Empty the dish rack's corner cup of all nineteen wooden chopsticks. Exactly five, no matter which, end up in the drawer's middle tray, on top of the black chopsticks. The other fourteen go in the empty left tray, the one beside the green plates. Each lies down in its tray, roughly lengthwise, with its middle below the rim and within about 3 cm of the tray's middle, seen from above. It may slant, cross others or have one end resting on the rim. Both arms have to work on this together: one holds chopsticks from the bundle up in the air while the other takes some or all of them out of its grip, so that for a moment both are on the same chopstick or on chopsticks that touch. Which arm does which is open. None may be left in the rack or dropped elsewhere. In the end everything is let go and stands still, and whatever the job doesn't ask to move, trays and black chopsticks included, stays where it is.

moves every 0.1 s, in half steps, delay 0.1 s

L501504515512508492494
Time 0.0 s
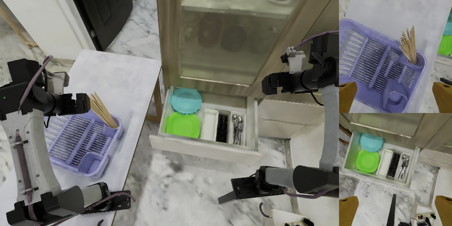C562 R591641352495587548600501509094 L414642335496588547600499509094

L501508530524514483494
L507510537533522476490
L519502535538530474493
L526496534543534472490
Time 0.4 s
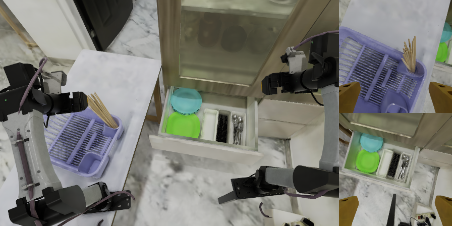C562 R591641352495587548600501509094 L411646342506582557599490505082

L529494535543536472493
L531494536544538470491
L533492536544538470494
L532492534544536470490
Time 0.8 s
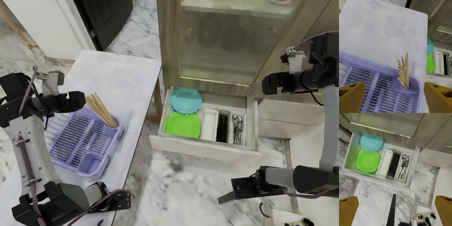C562 R591641352495587548600501509094 L411648349523566572597478489070

L532492534544536470493
L527498534542536469491
L527502534539536466493
L534528517531532469493
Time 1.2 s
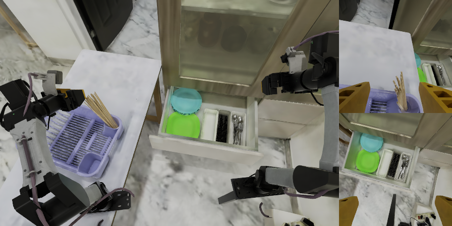C562 R591641352495587548600501509094 L412649357540544580591473469057

L540548501522526470500
L543558484511518476500
L541556477503512482500
L537546478502508490500
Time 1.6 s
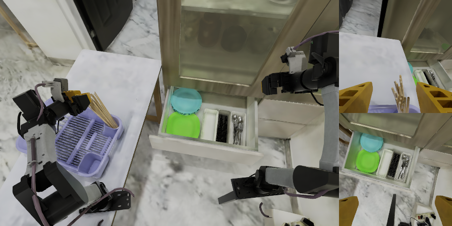C562 R591641352495587548600501509094 L416660358550532580585466460053

L529532479504506495500
L531520482505508498500
L524506488505506498500
L521502489507506498500
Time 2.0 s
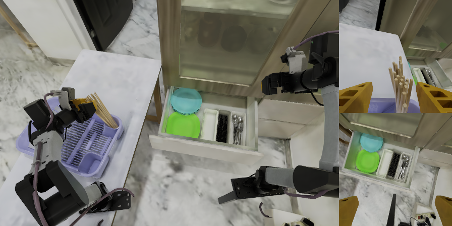C562 R591641352495587548600501509094 L418667356551532580584464460053

L521500491506506500500
L521504489504506500500
L521502491506506500500
L518502492506506500500
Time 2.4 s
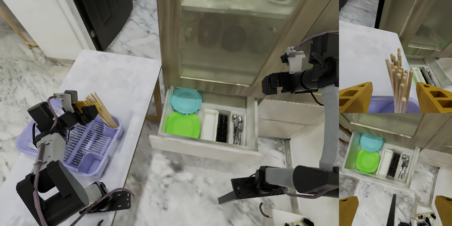C562 R591641352495587548600501509094 L420670355552531580584464460053

L516502491506506500500
L516502491506506500500
L516498491506506500500
L516492493504506500500
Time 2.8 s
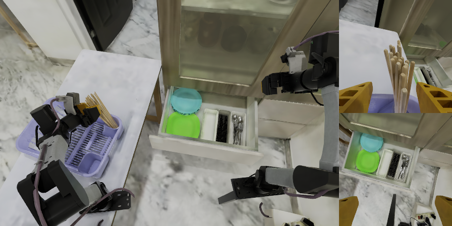C562 R591641352495587548600501509094 L420673354552531580584464460053

L515488495506506500500
L514486497506506502500
L512486496506506502500
L512486496506504502500
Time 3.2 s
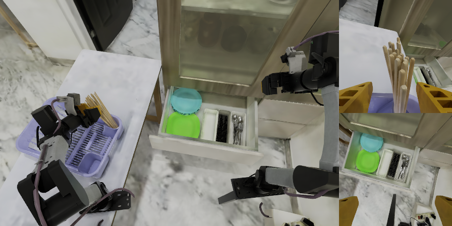C562 R591641352495587548600501509094 L421673354552531580584464459053

L512486496506504502500
L510486495506504502500
L510486495506504502500
L510488495506504502500
L510488495504504501500
L510488495504504501500
L510488497506504502500
L510488497506504502500
L510488497504504501500
L510488495504504501500
L510488497506504502500
L510488497506504502500
L510488495504504501500
L510488495504504501500
L510488497506504502500
L510488497506504502500
L510488495504504501500
L510488495504504501500
L510488497506504502500
L510488497506504502500
L510488495504504501460
L510488495504504501460
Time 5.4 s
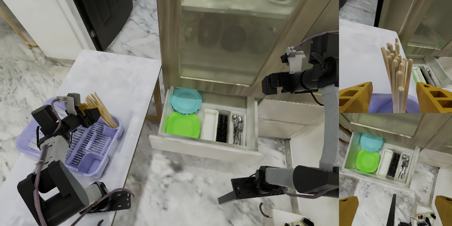C562 R591641352495587548600501509094 L421672354552531580584464459032

L510488497506504502469
L505492498504502501485
L505494498504502501494
L505494498504502501494
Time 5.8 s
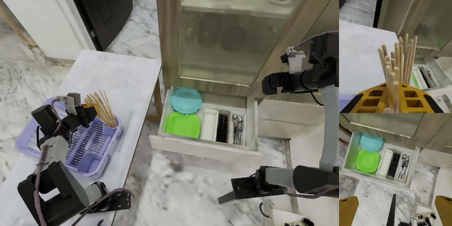C562 R591641352495587548600501509094 L422672354553530579583464458007

L505494498504502501494
R479502505496498516500 L505494498
R457502511492494531500 L505494498
R439502519489492545495 L501470503507502505494
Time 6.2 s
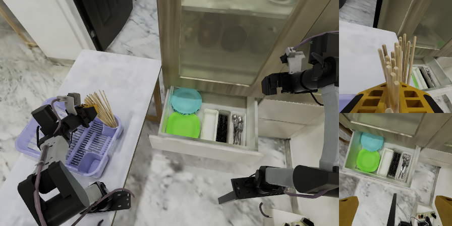C562 R589643352490589545599506510094 L422672354553530579583464458007

R430490525492492553495 L496446509510502506494
R429478524497494552495 L492416514510502506494
R430474520499494551500 L486390518512504507494
R440474517500496545500 L487388516514504508494
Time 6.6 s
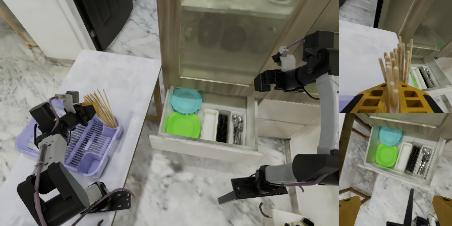C562 R581645355469588537595529512087 L420666355552532579584463460007

R442474516500496545500 L488386515516506508494
R442476518498496544500 L489386513515506506494
R446476518499494542500 L489390513517506507494
R442478518497494546494 L493394512508506497494
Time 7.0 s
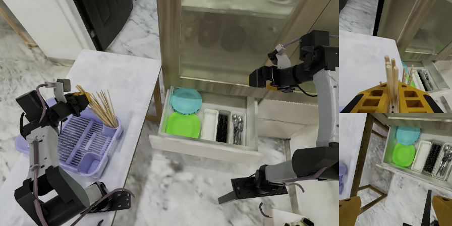C562 R574645356452581533588547511087 L418652358552531580584465458007

R434480520496492550494 L499398513497506486494
R445482515497494542500 L499416513498506489494
R437488514491492546500 L509434510493504480494
R430492514489492550500 L521450506486504471494
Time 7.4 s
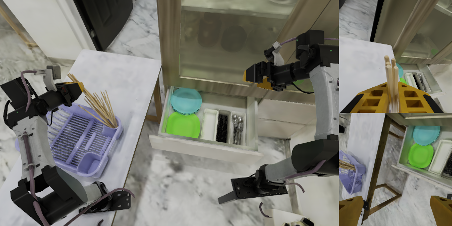C562 R567644359437572531577562512082 L418641359554531578581458460007

R423494515486490557495 L528452506478504462494
R420492512483490560495 L533450509475506458494
R418488511482488562495 L538448508476508456494
R419486509480488563500 L542450508476508456494
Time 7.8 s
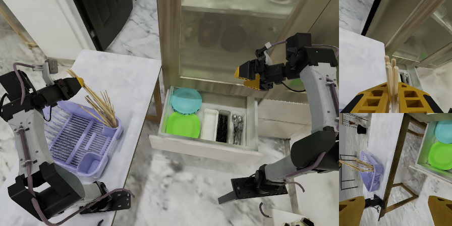C562 R557645363421555526559580512076 L421637360560532574571437469007

R420484508477488564500 L553454508474510456494
R423484505475488563500 L561456509472512455494
R427484500472486562494 L575464512473516459494
R432486493469486559494 L587470514474520462494
